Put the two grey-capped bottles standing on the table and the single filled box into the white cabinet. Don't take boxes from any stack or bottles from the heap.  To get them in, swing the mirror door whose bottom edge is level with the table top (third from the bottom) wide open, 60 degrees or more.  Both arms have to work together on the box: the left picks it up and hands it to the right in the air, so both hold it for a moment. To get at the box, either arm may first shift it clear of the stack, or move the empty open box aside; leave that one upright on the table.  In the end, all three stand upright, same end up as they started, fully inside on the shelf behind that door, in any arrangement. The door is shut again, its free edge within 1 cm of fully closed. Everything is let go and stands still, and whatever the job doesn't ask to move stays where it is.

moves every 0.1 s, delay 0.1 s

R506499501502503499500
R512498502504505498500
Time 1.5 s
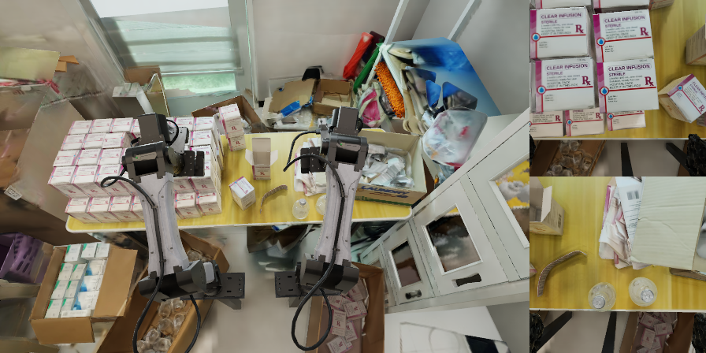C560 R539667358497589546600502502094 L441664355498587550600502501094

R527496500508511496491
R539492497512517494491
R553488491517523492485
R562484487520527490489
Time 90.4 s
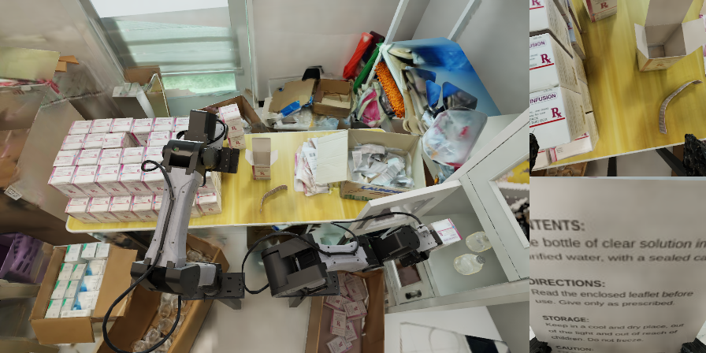C560 R618708310588540525527501404055 L465668363509585551599499484090

R533507510504500479500 L499503502
R534506510504500480500 L499503502
R541505510504501481500 L499503502
R551504512504501481500 L499503502
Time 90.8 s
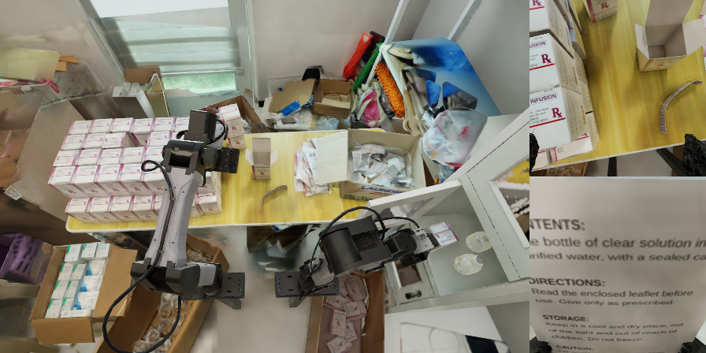C560 R627724314590536526528501404055 L465668363509585551599499484090

R558502512504501482500 L499503502
R557503511503502484500 L499502501
R550505509502502488500 L500502501
R544509507501502492500
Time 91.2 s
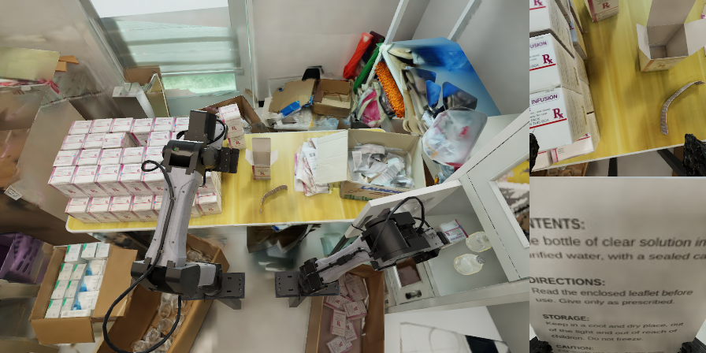C560 R644733319592527528529501404055 L464668363508585551599500485090

R534508504501502494500
R525508502501502494500
R513511499500502496500
R507514497500502496500
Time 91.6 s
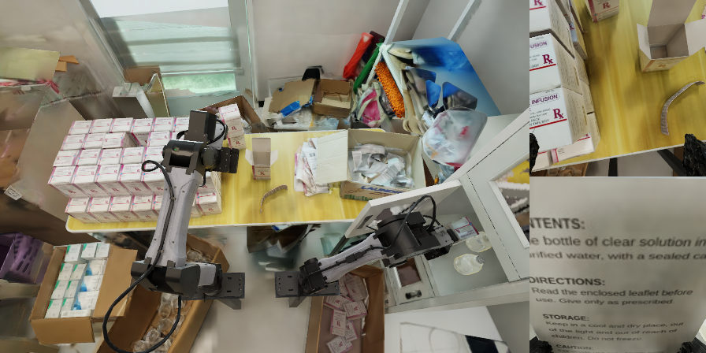C560 R655737322593523528529501404055 L464668363508585551599500485090

R502514496500502497500
R501512496500502497500
R500507495
R498507495
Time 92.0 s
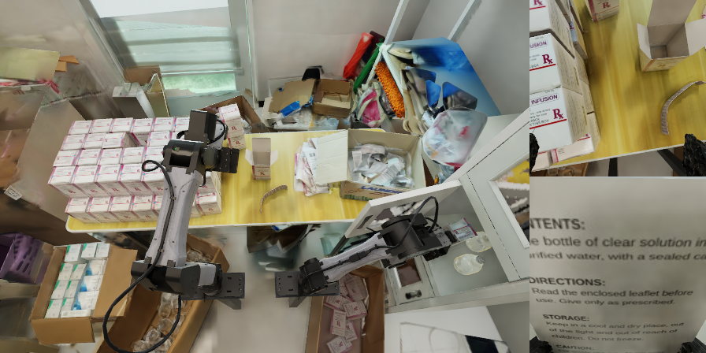C560 R657741323594521528529501404055 L464669363508586551599500485090

R498507495
R498507495
R498507495
R498506494
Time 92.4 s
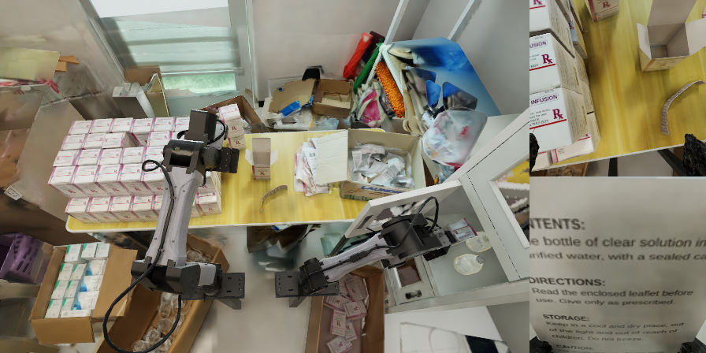C560 R657741323594520528529501404055 L464669363508586551599500485090

R498506494
R498506495
R498506495
R498506495
R497506495
R498506495
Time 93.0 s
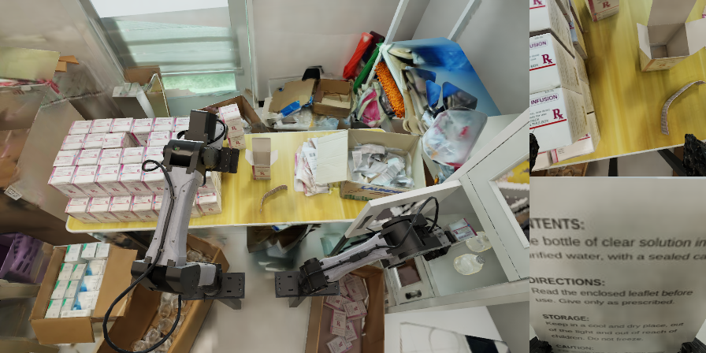C560 R657741323594520528529501404055 L464669363508586551599500485090

R498506495
R498506495
R498507495
R498506495
